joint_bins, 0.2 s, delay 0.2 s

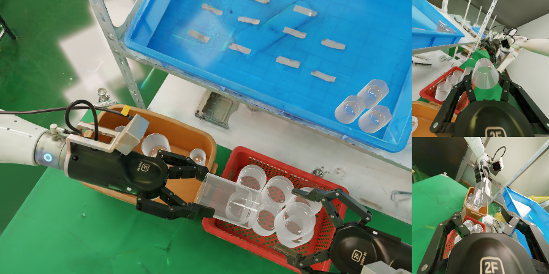R joints 98 -30 -82 54 -15 -85 -53, 379 -88 315, 12 96 -27, 83 5 56, 94. L joints -90 34 83 -56 7 81 -3, 373 27 317, 10 -99 -9, -87 -13 47, 66. Camera 248 -7 886, 36 13 -92, 35 -94 0

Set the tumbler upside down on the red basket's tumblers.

125 122 129 116 130 118 122 254 135 132 126 132 123 132 133 66
